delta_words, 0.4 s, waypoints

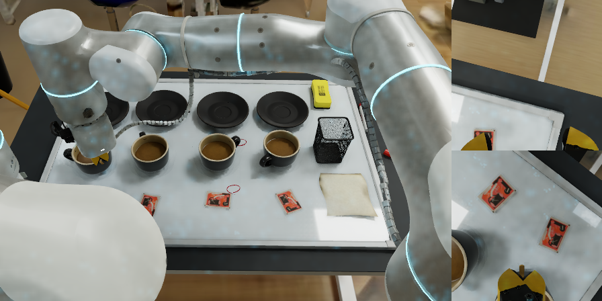R -295 731 571, 1 100 0, -82 1 -58, 4. L -398 721 405, 0 100 0, -98 0 -19, 67. Camera 831, 1 77 64, 100 -1 0

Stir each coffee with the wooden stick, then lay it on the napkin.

R left 17 up 22 away 1 tipnear 9 cw 10 close 4 L right 0 tipaway 0 open 1
